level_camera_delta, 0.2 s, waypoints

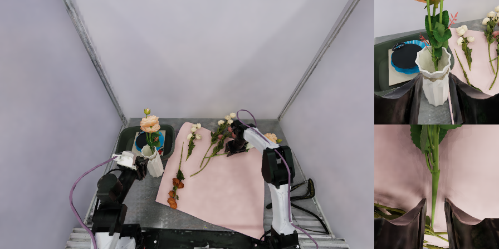R 233 870 490, -2 100 6, 25 7 -97, 25. L -206 613 323, 26 9 96, 97 2 -26, 35. Camera 884, -2 77 64, 100 2 0

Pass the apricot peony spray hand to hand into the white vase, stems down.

R496507505503499501475 L500500500500500500501
